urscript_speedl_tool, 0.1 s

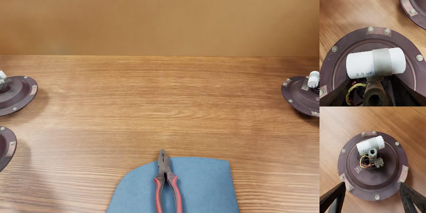R 505 383 435, -39 79 47, 78 1 63, 72. L -464 446 275, -43 82 38, 67 1 74, 48. Camera 531, -1 74 67, 100 1 0

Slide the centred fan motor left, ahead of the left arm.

speedl(in_tool([-0.009, -0.002, 0.107, 0.24, 0.29, -0.15]), a=5) # right
rq_move(58) # right
speedl(in_tool([0.001, 0.001, -0.014, 0.00, 0.00, 0.05]), a=5) # left
rq_move(82) # left
